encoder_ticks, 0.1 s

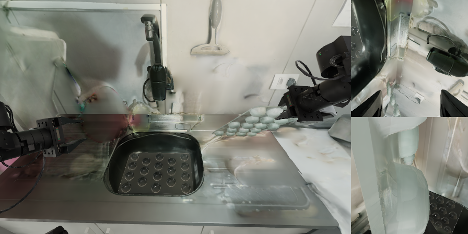R joints -8 78 92 -71 -12 81, 319 -309 425, 54 14 -83, -83 -4 -55, 17. L joints 34 54 49 -39 53 -74, 274 323 381, 80 -42 -43, 53 16 83, 55. Camera -60 17 693, 80 1 -60, 2 -100 1
1957,2939,3091,1236,1909,2970,17,2438,2666,2605,1599,2650,1202,55

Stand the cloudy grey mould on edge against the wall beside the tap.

1966,2958,3126,1255,1990,2997,0,2451,2634,2574,1683,2632,1139,56
